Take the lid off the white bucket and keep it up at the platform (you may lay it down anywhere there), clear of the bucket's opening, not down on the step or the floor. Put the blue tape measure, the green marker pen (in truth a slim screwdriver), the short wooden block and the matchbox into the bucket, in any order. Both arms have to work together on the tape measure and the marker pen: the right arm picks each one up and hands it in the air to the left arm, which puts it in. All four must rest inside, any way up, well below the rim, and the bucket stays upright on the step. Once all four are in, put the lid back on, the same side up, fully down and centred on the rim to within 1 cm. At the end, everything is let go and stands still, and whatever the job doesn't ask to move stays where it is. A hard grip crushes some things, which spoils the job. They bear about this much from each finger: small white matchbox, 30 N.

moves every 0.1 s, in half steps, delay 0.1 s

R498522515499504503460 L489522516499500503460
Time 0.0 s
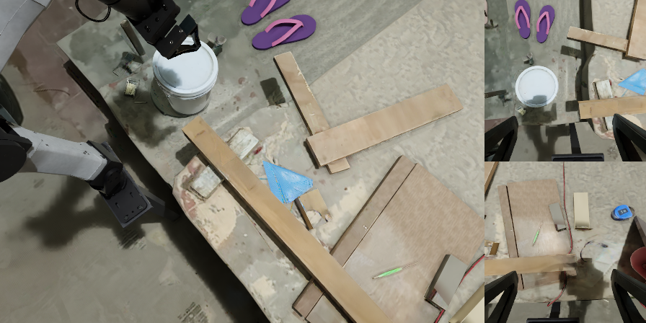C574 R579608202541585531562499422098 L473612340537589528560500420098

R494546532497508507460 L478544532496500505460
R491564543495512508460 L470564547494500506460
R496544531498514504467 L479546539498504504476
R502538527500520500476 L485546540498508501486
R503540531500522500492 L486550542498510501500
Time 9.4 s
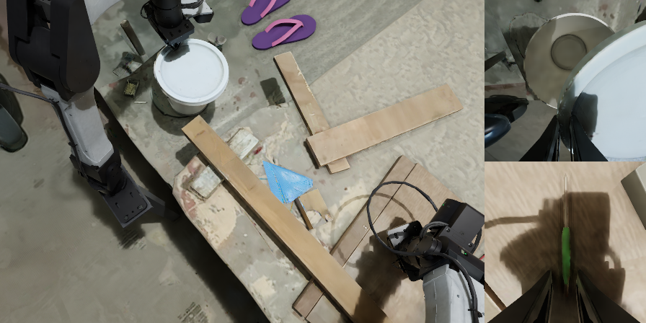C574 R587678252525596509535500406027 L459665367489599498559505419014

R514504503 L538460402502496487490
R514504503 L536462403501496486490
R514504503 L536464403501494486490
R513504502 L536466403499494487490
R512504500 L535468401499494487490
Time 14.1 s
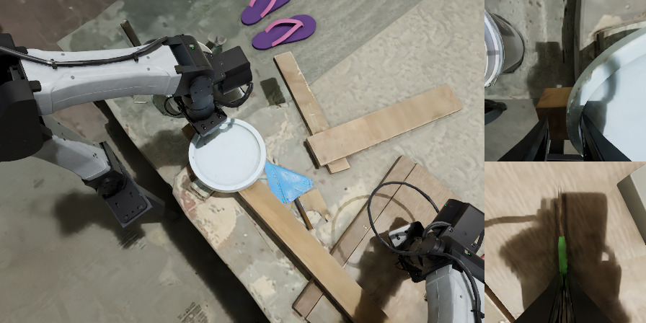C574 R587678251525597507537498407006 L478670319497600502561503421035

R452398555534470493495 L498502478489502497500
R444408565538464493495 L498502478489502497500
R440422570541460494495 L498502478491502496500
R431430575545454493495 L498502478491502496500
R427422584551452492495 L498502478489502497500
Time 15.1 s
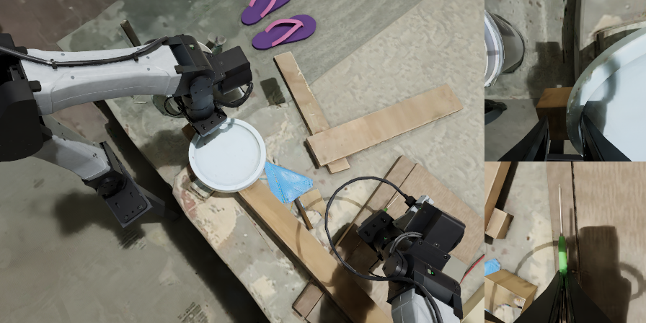C574 R567668264514588545573522435006 L478670319497600502561503421035

R428404593562446486495 L500502477491502496500
R427402592562446486495 L498502478489502497500
R425400593562446486495 L498502478489502497500
R423398589563446485495 L498502478491502496500
R422398588563446485495 L498502478489502497500
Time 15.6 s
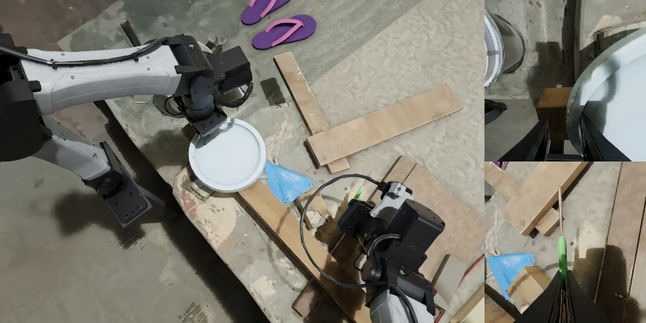C574 R557666274501576565588530462006 L478670319497600502561503421035

R422402583561446484495 L498502478489502497500
R421404581561446484495 L498502478489502497500
R419412578561444484495 L500502477491502496500
R416422573557444486495 L498502478489502497500
R419426566554448485495 L505474478490500495500
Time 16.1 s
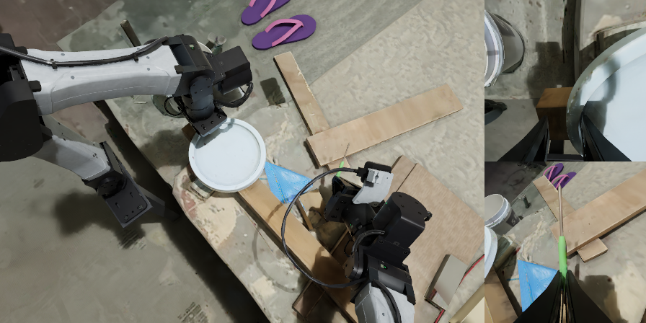C574 R547661285486558580595530495006 L478670319497600502561503421035

R422420560553452486495 L511444477489500490500
R429418553550456486495 L517424478488500488500
R433416551548458487495 L531404481491500482500
R434416550548458487495 L533398482491498477500
R435412551548460487495 L531404478491498477500
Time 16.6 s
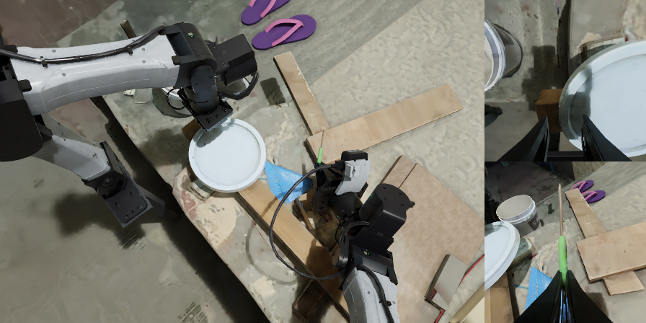C574 R539661292471546584595523520006 L483662320504600501561498421035

R435406554550458486495 L533404477489498474500
R434402552552458485495 L539402476489498471500
R434404550550460486495 L540406478491498470500
R434410545548458487495 L545406477490498469500
R431410545548458487495 L547406478490498469500
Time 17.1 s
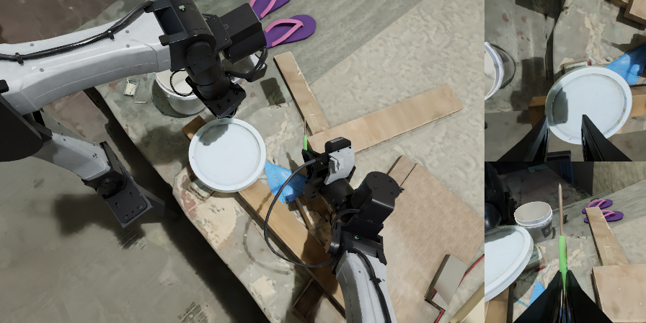C574 R532660299458534584591514540006 L493648320519598500562488423035

R434412541548460487495 L546408479490498469500
R431412537547460488495 L547414478492500467500
R436414533545462489495 L542424477491500470500
R439416530542464488495 L539428479491500470500
R445420525539468490495 L536432482492500472500
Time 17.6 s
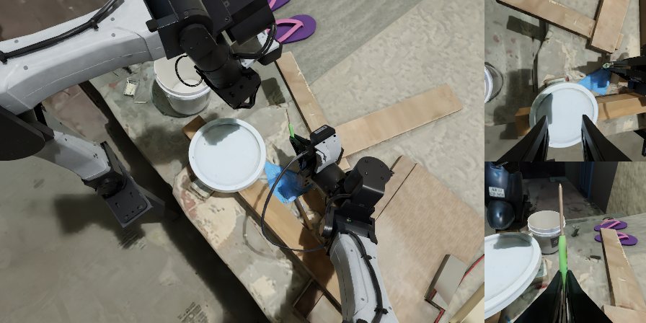C574 R526657306446524580583502556006 L502636319535594499562476425035

R451424516533472492495 L528440485494502475500
R460428511529478494495 L527450483495502477500
R464430506524482497495 L526456482495502477500
R468432505522484498495 L526460482497502476500
R468432505521486496495 L526462482497502476500
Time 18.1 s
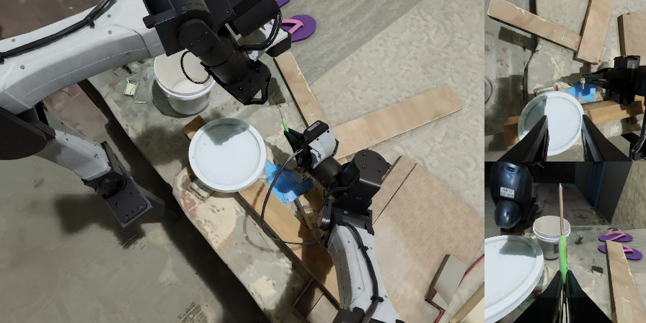C574 R523656308440520578579495562006 L508631319544590498561469427035

R468434505520486497495 L522464482497502476500
R471434506520488497495 L518466480495504477500
R473440505518490498495 L515464479495504477500
R484452501513492499495 L511462479497504480500
R494466499509496499495 L505460481498504482500
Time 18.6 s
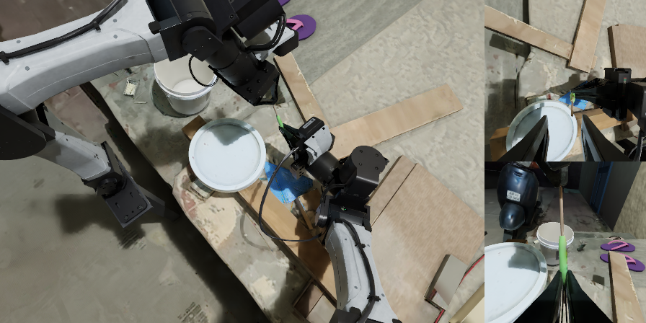C574 R520652309437516576575491565006 L512631319550587498559464428035

R502472499 L499458479499506484500
R502478499 L494460483499506487500
R504482500 L493460481500506488500
R504490500 L491460482500506488500
L492464484500504488500
